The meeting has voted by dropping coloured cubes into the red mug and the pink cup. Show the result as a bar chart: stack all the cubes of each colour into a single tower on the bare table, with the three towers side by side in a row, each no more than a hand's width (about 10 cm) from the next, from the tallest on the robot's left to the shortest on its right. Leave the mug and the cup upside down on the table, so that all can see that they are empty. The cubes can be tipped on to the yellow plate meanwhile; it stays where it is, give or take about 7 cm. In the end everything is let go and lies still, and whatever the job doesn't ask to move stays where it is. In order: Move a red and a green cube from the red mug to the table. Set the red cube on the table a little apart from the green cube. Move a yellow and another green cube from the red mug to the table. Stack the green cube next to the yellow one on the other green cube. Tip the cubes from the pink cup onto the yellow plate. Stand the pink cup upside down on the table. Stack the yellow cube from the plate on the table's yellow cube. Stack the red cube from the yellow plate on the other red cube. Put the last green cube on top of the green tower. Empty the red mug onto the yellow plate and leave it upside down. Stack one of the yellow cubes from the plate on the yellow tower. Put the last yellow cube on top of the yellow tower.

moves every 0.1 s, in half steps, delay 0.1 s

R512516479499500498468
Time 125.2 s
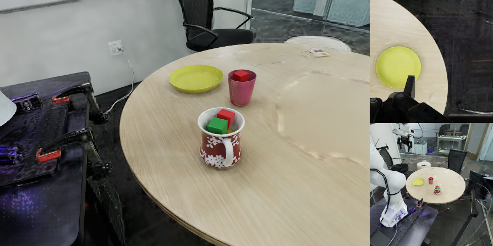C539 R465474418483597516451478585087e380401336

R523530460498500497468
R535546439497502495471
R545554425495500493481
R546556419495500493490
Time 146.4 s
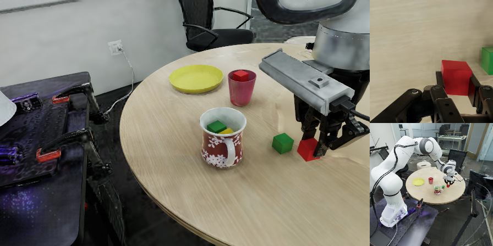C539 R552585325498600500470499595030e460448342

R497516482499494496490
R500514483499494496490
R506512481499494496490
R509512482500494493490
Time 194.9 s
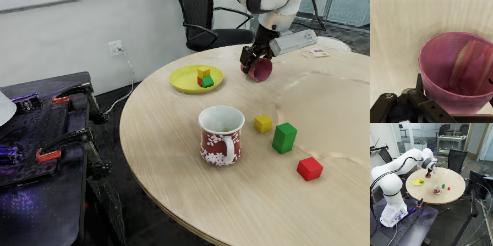C539 R548592429484593532410500455068e466475354

R497500500501500502514
R497500500501500502511
R497500500501500502511
R499498498500500500505
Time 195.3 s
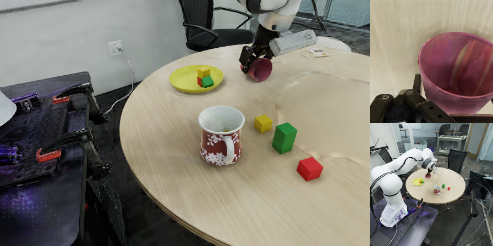C539 R547592429484593532411499455076e466475354

hold
R500496500
R500496500
R500496500
R500496500
R500496500
R499496498
R499496498492500496500
R500498497485500493500
R499500496471500486500
R497502492460498481500
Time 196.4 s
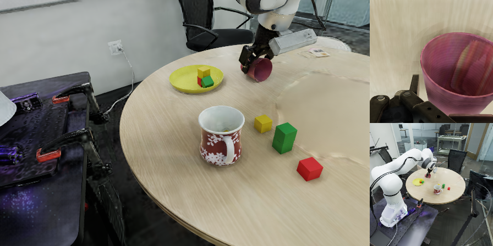C539 R548593429486595529410500456078e466475356

R496500491454498479500
R495498489452500477500
R497494482451500475500
R500494478451500475500
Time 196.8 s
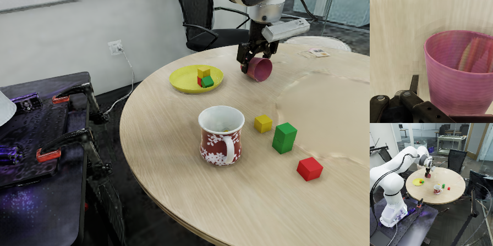C539 R548593430495600509411500455078e463472366

R500494476451502475500
R499492474451502478500
R498490472449502479500
R501486473448502478500
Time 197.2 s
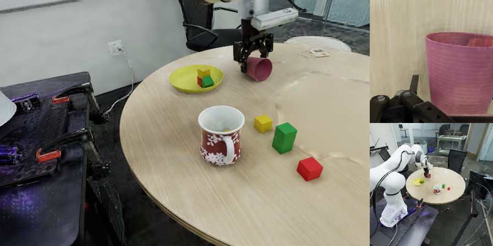C539 R548594429509599486411501454078e458471376

R504488475448502478500
R508494477450504477500
R511500480451504478500
R513506481452504477500
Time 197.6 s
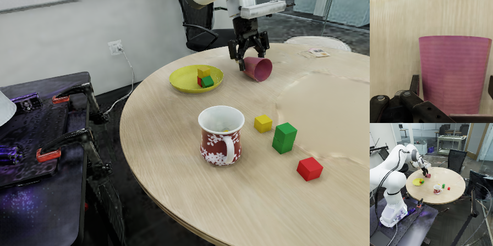C539 R547591427520590460411500454078e452474387

R514510485467502484500
R514510488479502490500
R514506488488502494500
R515500483492504496500
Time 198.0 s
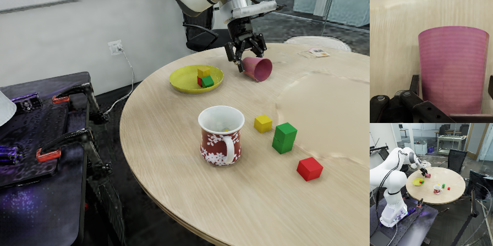C539 R547592427526583451411500454078e449480391

R510498483493504497500
R507498485494504499500
R503502491
R501504494
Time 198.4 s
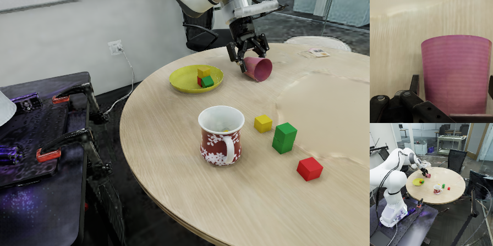C539 R549592426526582448411500455078e449482391

R500504497
hold
hold
hold
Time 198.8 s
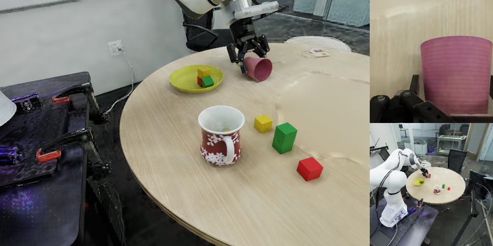C539 R549592425526581448410500455078e449484391

hold
hold
hold
R497498500498500501460
R497498500498500501460
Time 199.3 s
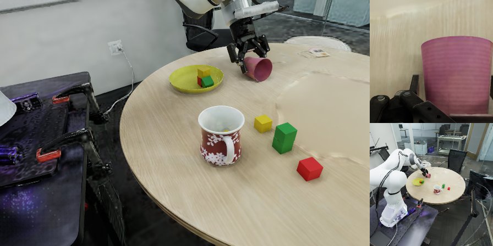C539 R549592425526581448410500456077e449484391

R497500500500500500460
R498500501500498500460
R498500501500498500460
R498500501500498500460
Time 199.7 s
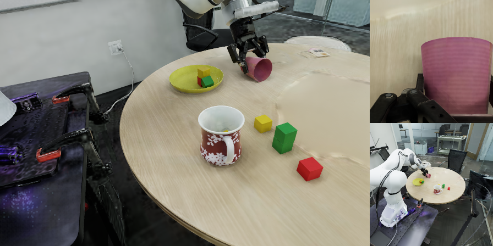C539 R549592425526581447410500456068e449483391

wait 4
R498484501509502506490
R498466501518504509490
R495456503532508514490
R492452506545510522490
R486458505551512528490
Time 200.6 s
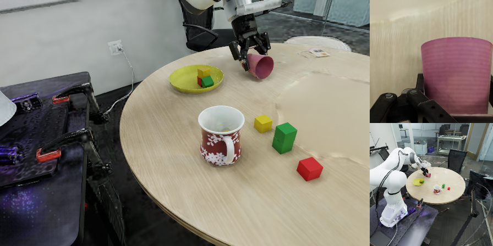C539 R550589426524584452410502457068e450479389

R482464505554512528490
R479470508555512527490
R476476512554510526490
R476480514556510524490
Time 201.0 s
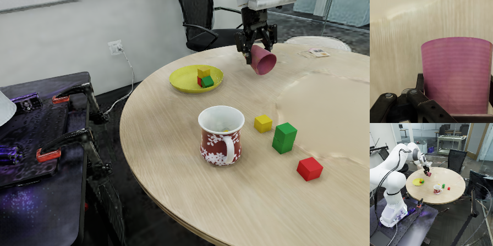C539 R551584425512595473407501463068e455468380

R477480516555510523490
R480480516556510522490
R483478517557510519490
R487478516556510517490
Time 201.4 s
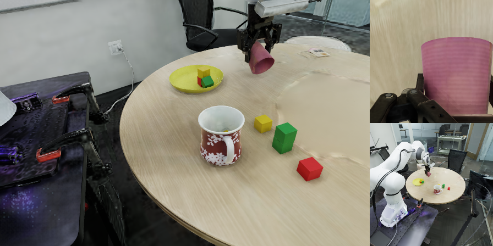C539 R549583426500600497405500469068e459463370

R489478515557512516490
R491480516556512514490
R493482515558512513490
R496484515557512512490
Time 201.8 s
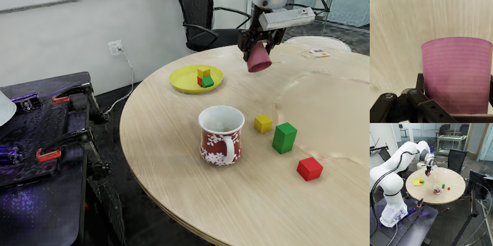C539 R548582427492596526403499475068e463461356

R498486518558512510490
R504492519558512510490
R506494520559514508490
R511498519561514507490
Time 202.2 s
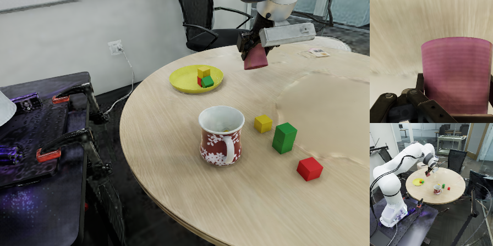C539 R546581428488587547402498479068e465463345

R513498518561516507490
R516502516561516504490
R519504516561518504490
R519502513546514500490
